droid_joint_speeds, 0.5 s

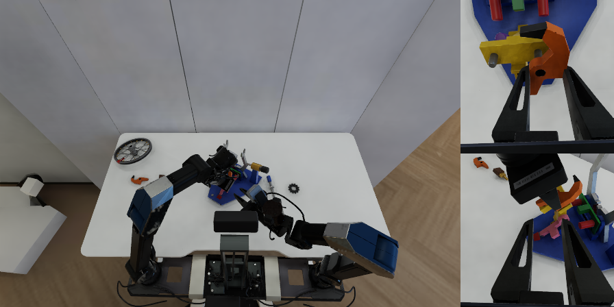R joints 63 87 -33 -38 -18 6, 218 -15 193, 70 66 -26, 69 -73 0, 27. L joints -47 114 -101 52 6 -10, 295 44 143, 37 -23 -90, -57 -82 -3, 32. Camera -139 4 951, 57 2 -82, 2 -100 -1

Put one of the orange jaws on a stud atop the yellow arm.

[0.00, 0.00, 0.00, 0.00, 0.00, 0.00, 0.72, 0.01, 0.02, 0.01, -0.03, -0.01, 0.01, 1.00]
